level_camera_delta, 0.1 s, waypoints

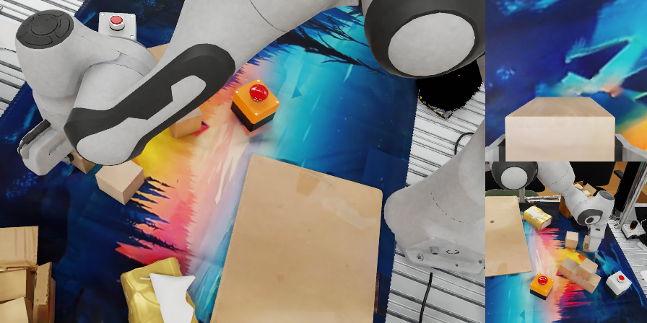R -177 692 384, 0 100 -1, 55 1 83, 58. Camera 737, 15 87 47, 98 -17 0

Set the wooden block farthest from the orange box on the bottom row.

R499499502501501500459
